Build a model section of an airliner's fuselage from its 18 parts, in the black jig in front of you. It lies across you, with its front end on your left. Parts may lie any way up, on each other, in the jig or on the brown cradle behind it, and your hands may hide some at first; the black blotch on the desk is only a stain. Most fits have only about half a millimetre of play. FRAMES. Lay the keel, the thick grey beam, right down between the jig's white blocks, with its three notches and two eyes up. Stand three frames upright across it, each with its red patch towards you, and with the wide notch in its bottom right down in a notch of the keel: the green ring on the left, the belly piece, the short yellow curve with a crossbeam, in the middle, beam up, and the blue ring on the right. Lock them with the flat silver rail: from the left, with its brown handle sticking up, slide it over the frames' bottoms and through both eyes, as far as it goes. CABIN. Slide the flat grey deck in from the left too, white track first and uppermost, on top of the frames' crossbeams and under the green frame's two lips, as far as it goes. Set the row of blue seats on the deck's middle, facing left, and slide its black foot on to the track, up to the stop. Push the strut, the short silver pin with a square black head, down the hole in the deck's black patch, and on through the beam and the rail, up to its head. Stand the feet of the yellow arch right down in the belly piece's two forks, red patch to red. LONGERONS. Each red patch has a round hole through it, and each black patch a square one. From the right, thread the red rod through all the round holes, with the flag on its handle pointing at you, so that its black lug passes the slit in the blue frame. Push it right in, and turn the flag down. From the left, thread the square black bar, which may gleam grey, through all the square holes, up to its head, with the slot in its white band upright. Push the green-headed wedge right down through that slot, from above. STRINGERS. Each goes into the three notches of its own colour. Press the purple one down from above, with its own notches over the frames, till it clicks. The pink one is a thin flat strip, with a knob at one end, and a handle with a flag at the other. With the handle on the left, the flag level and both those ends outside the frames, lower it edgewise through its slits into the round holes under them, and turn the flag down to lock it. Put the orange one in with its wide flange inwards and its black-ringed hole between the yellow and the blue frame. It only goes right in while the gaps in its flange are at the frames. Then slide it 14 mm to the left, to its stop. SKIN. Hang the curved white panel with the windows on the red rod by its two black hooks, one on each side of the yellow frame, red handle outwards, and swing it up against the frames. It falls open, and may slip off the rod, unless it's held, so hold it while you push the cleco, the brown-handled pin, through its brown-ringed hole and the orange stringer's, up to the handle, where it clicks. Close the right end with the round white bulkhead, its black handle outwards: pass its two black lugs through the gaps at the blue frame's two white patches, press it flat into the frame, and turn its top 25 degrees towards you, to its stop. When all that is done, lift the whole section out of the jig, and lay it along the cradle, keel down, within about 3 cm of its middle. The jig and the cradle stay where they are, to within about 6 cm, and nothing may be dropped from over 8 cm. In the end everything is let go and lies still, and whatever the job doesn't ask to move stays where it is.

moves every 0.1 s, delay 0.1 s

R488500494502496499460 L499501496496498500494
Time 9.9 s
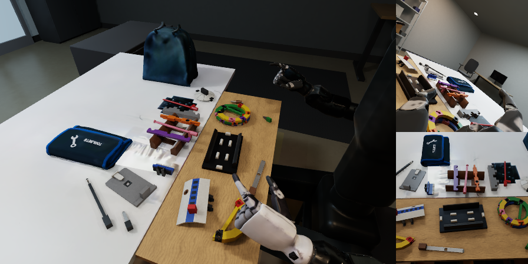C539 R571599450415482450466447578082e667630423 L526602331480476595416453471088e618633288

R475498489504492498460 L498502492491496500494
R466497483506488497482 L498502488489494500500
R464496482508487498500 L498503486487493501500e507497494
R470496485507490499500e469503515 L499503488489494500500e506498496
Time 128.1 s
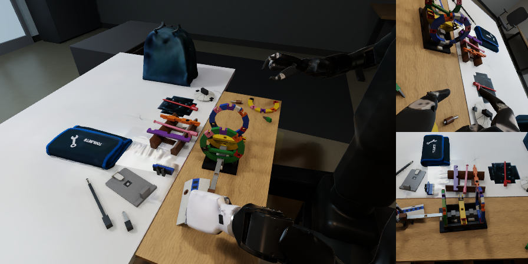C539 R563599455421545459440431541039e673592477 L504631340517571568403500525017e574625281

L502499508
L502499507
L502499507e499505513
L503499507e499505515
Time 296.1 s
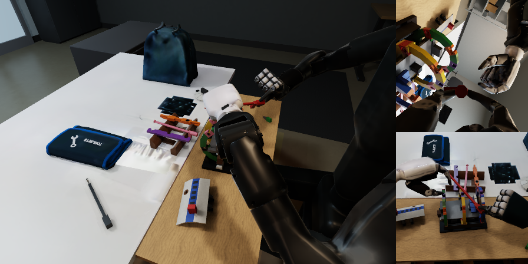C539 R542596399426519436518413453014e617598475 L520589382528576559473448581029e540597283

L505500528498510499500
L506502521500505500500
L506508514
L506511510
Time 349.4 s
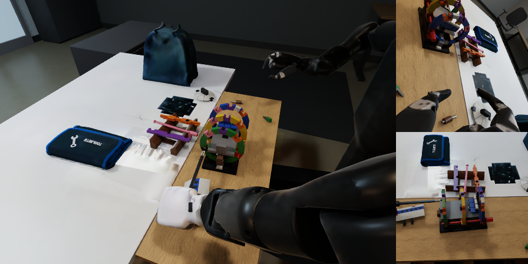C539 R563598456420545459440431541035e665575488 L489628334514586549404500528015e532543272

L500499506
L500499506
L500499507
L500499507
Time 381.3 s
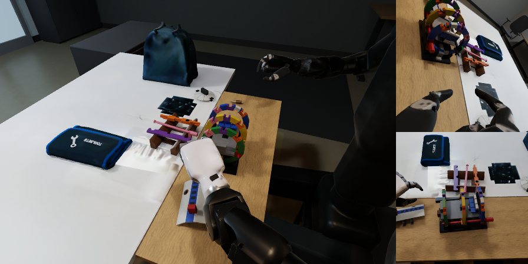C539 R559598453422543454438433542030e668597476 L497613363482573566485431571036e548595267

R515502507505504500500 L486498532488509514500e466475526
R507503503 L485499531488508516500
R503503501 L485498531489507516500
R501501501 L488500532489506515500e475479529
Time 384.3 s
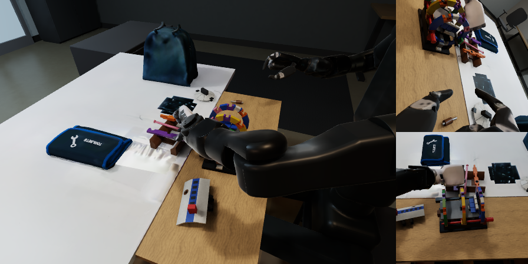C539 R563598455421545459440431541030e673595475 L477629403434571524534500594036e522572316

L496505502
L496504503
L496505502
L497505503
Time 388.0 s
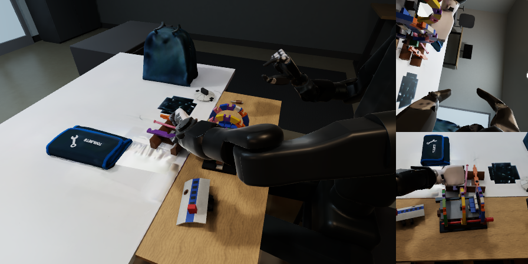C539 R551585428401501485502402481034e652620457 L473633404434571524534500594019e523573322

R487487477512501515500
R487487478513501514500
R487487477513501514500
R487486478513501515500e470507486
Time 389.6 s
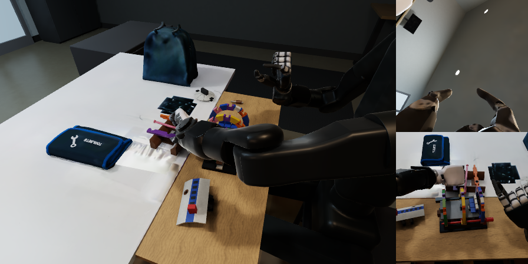C539 R541574408410461481542433439034e627624448 L473633404434571524534500594019e523573322

R497497496
R498498497e496501495
R499499498e498502495
hold
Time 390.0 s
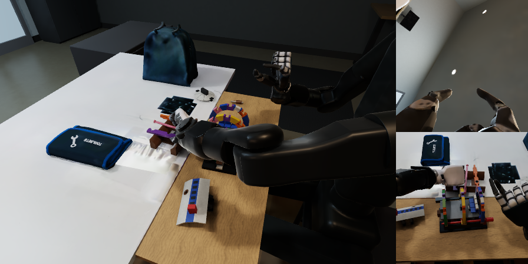C539 R540573406411460481543435437034e625624448 L473633404434571524534500594019e523573322

hold
hold
hold
hold
hold
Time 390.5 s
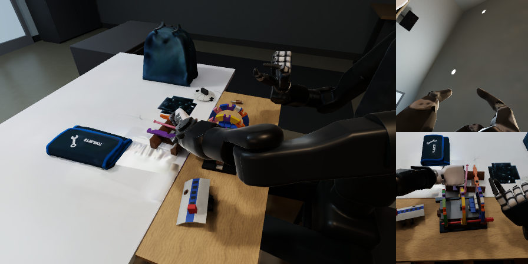C539 R540573406411459480543435437034e625624447 L473633404434571524534500594019e523573321

hold
L500486500
L500472499
L506461503504501496490
L507456504507500492490
L513463506509501488490
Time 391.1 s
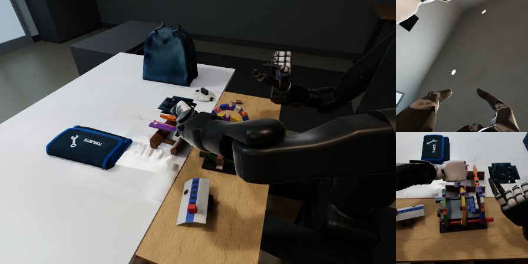C539 R540573406411460480543435437034e625624447 L477625406439574527535496593019e522568319

L517470508510502486490
L520476509511502484490e498488494
L521478508511502484490e499489495
L519478506510502485490
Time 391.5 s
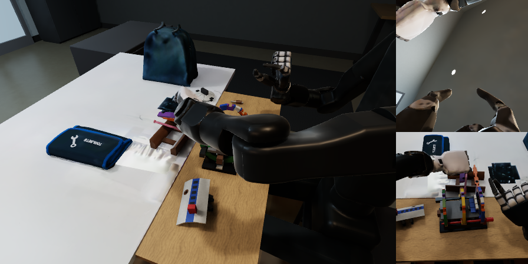C539 R540573406411460480543435437034e625624447 L485613410459582541533472590019e521564316

L519477506511501484490
L519477506511501484490
L520478506511501483490e499495495
L520479504511501483490e499494496
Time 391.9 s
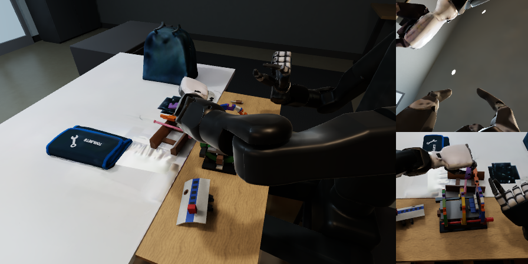C539 R540573406411460480543435437034e625624447 L494604413480582554525451583019e521563314

L518481503509502484490
L517478503510502484490
L516476504510501483490
L516477502510500483490
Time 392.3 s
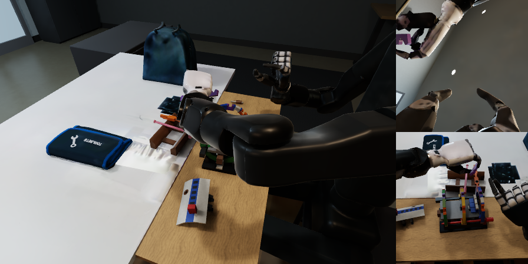C539 R540573406411460480543435437034e625624447 L500597415497577564515437577019e521563313

L516479501510501483490
L516479500510501482490e500500495
L514479500510500482490e500499495
L513480499508501483490
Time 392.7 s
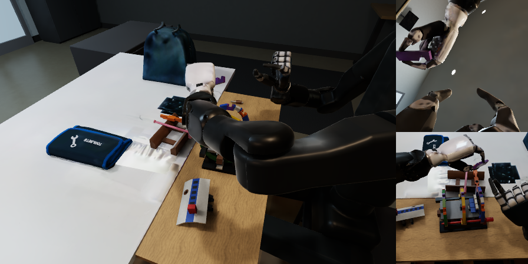C539 R540573406411460480543435437034e625624447 L507588417518564575495424565019e521565311

L513478500509501483490
L512478499510501483490
L511480498510501482490
L510482497509501481490
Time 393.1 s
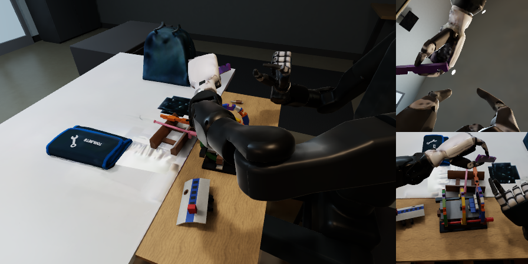C539 R540573406411460480543435437034e625624447 L512578417532547582477420555019e522568309

L510482496509501481490
L510483496509501482490e506524494
L509483497509501482490e507525495
L506484496509500480490
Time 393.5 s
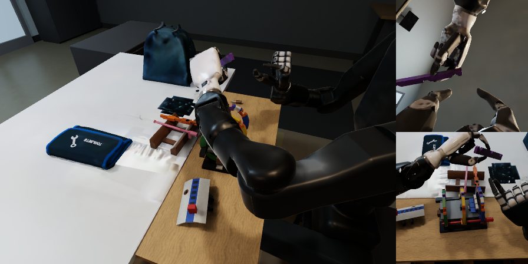C539 R540573406411460480543435437034e625624447 L514570416541529586460421546019e523574307

L508486497509501481490
L508486496509501481490
L507485496509501481490e511528498
L506487495508501481490e513532499
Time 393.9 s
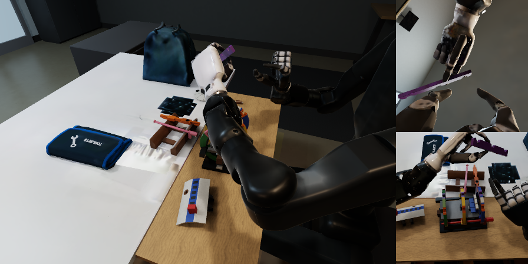C539 R540573406411460480543435437034e625624447 L516564415547507588440429537019e526581306

L505488494509501480490
L505492494508501480490
L504491494508501481490
L504491494508501481490e515529504
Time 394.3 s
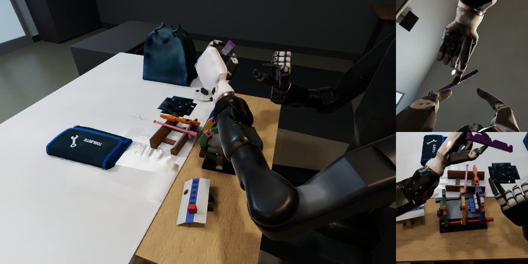C539 R540573406411460480543435437034e625624447 L518558413546482587421446530019e530592306

L503491494508501481490e518532505
L504494493509502480490
L503496493508502480490
L502497493508502480490
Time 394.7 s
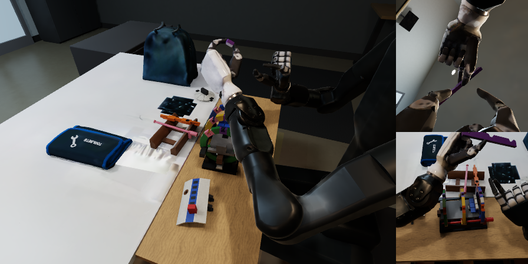C539 R540573406411460480543435437034e625624447 L518555410540461583410466527019e535601308

L502496493508502481490e517523507
L502499493507502481490e518524508
L502500492508502480490
L502502492508502481490
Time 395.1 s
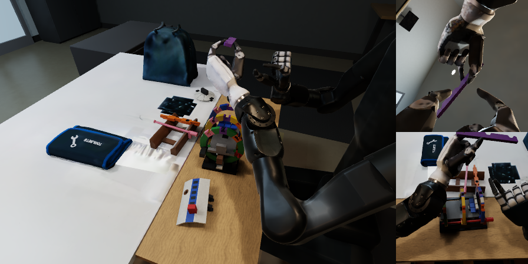C539 R540573406411460480543435437034e625624447 L518554408529443577404488527019e540608310

L503502492508503481490
L503504492507503481490
L503505492507503481490
L503506493507504481490
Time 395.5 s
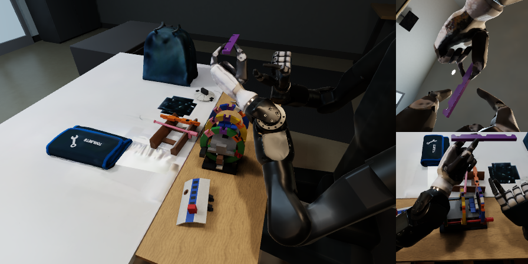C539 R540573406411460480543435437034e625624447 L518555405517431571405508530019e545613312

L504507493508504481490
L504508492508504481490e522518507
L504509492508505481490
L504511492507505481490
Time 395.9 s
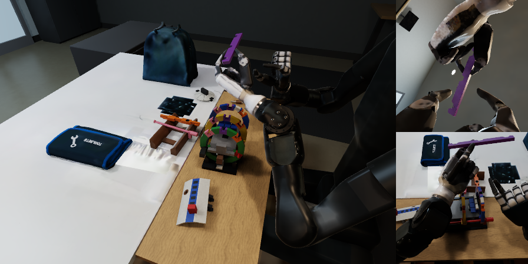C539 R540573406411460480543435437035e625624447 L519558402499421562413531539019e553619315

L505513492507505481490
L506513491508505482490e526518505
L506514492508505482490e528518506
L504511495505503488490
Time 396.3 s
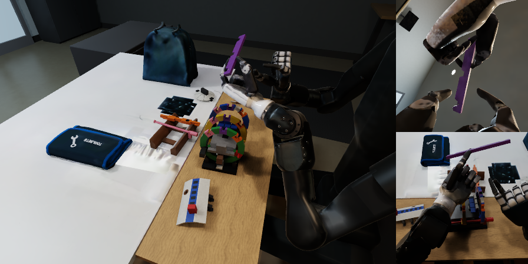C539 R540573406411460480543435437035e625624447 L521562400485418555424545547019e559624316

L504510496503502492490
L503509496503503492490
L504508496503503492490
L503507496503502493490e515508502
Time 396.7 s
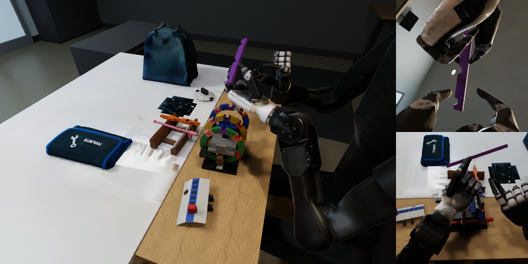C539 R540573406411460480543435437035e625624447 L522567399477418552434553553019e565628317

L502506496503502494490e516508503
L503507497503502495490
L503508497502502495490
L503506498502502496490
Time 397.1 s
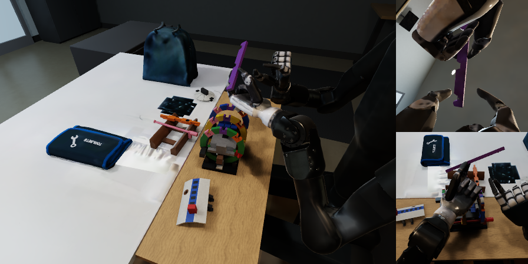C539 R540573406411460480543435437035e625624447 L523570398471419550440556557019e569630317

L502502498
L502499498
L502498499
L501498499
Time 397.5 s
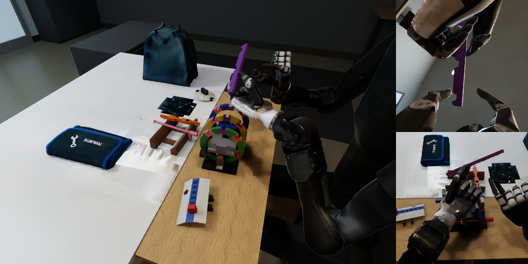C539 R540573406411460480543435437035e625624447 L523571398470419550441557557019e571630317

hold
hold
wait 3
R488496498499499500500
R477493496499498500500
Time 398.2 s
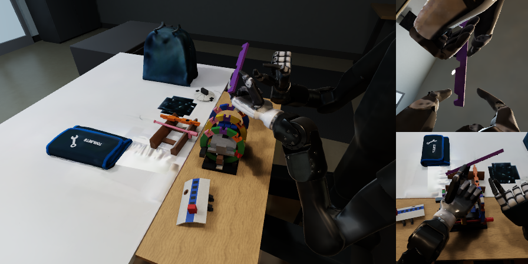C539 R539573406410460480543435437035e623624447 L523570397470418550441557558019e571630317

R480492495
R484490495
R485490495
R485491495
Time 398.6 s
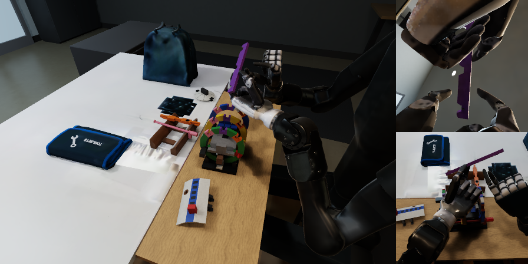C539 R533571405411460480544435438035e617623446 L523570397470418550441557558019e571630317

R487492495
R490493496
R494495497
R495496498
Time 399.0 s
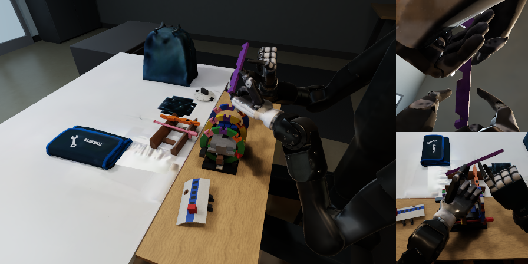C539 R528569404411459479545435438035e612621445 L523570397470418550441557558019e571630317

R493497498
R492496497
R492495497
R494496497
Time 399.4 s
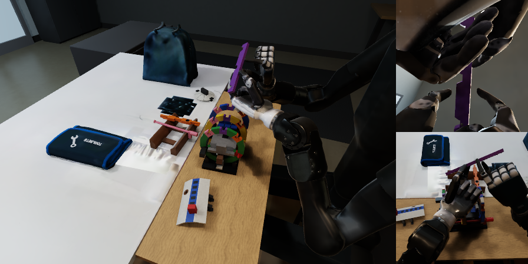C539 R526568403411459479544435438035e610620444 L523570397470418550441557558019e571630317

R496497498
R498499499
hold
hold
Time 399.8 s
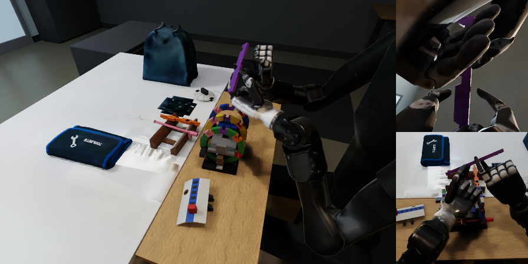C539 R525567403411459479545435438035e609620444 L523570397470418550441557558019e571630317

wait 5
R500500500500500500463
R500500500500500500463
R500500500500500500485
R500500500500500500485
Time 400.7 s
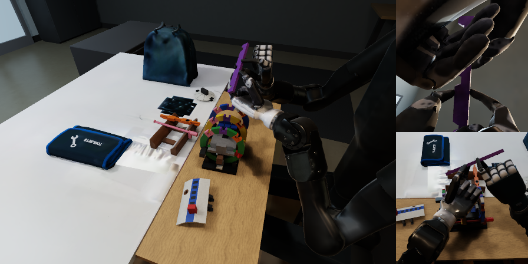C539 R525567403411459479545435438020e608620444 L523570397470418550441557558019e571630317

R500500500500500500485
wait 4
L500500500500500500527
L500500500500500500527
L500500500500500500518
L500501500500500500505
hold
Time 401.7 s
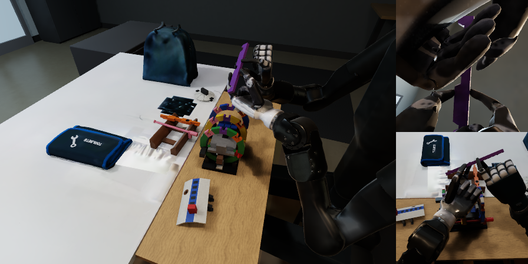C539 R525567403411459479545435438020e608620444 L523570397471418549441556558036e571630317

hold
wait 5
L504511493
L508522486
L507530478495499502500
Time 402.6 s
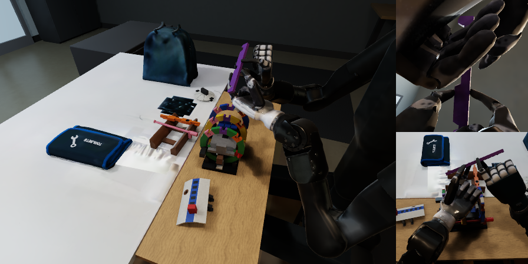C539 R525567403411459479545435438020e608620444 L525572395471417548441555559036e573631313

L506531474491497505500
L502523472486495508500
L500517473483495509500
L499511474483495511500
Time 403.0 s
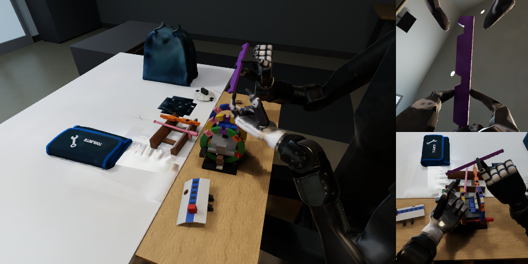C539 R525567403411459479545435438020e608620444 L526581387475422557434557550036e578632301

L498509474483495512500
L498510473483495511500
L498509473482495511500
L498510473482494511500
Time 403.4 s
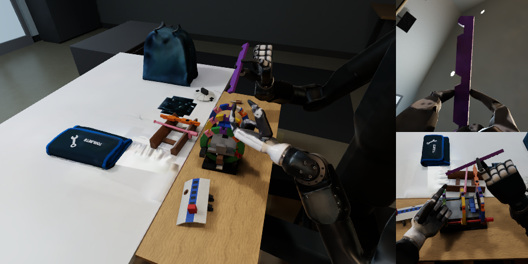C539 R525567403411459479545435438020e608620444 L526584378483433572423555533036e576628287

L497509473483494512500
R499504499497500497490 L498510473483495511500
R498508499494501494490 L498510473483495511500
R498514497490502491490 L498510473482494511500
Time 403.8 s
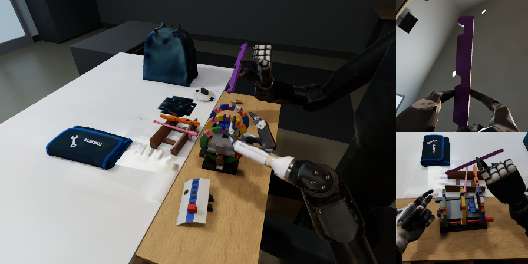C539 R524568403410461481542431440020e609621442 L525587367487450585412545513036e575621273

R499518496487502489490 L498510473482494511500e497473464
R499520495486502487490 L498510474483495511500e497470464
R499520495485503487490 L499510474483495511500
R500519495485503487490 L498510473482495511500
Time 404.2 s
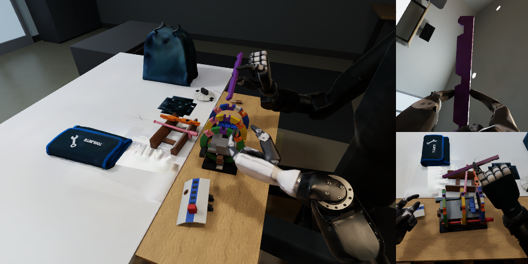C539 R522575401404475490527416452020e614626434 L524591357487468594405531497036e576612261

R500520495484503487490 L499510474483495510500
R500519496484503487490 L499511473483494511500
R499520496484503487490 L499511473483494511500
R499519496485503487490 L498511473482494510500e504471476
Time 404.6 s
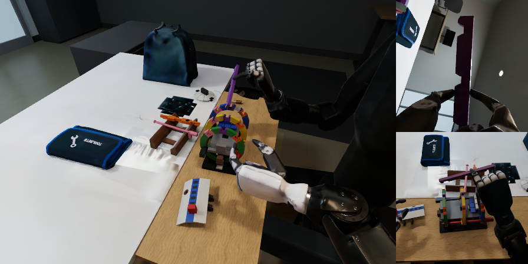C539 R521581400401490496511406467020e618629425 L524594349484484598402516487036e578605252

R499519496485503487490e513507463 L498510473482494510500e503470478
R499518496485503488490e512505463 L499509474483495510500
R499518497484503487490 L500510474483495510500
R499519497486503489490 L499512474483495510500
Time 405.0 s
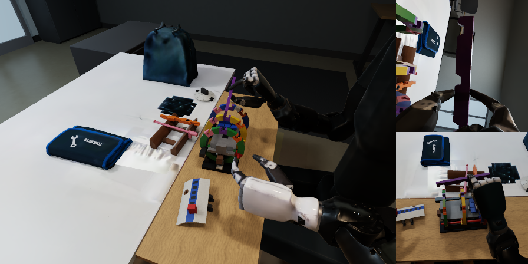C539 R520588398400508499492401486020e622632414 L523596339478503597403496478036e580595245

R500520499488503491490 L499512473483494510500
R500524500493502494490 L498513472482494510500
R501526501497502497490 L498513472483494509500
R501519502 L498513472483494509500
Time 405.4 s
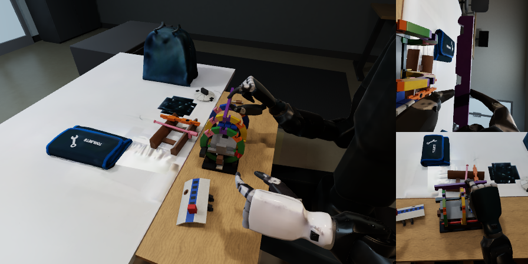C539 R520595396402517500483402498020e625632406 L522599330469520593407475474036e584588240

R501509502 L498513473483494510500e518491492
R501502502 L498513473483494510500e520495493
R501501502 L498513472483493509500
R501501502 L500514472483493509500
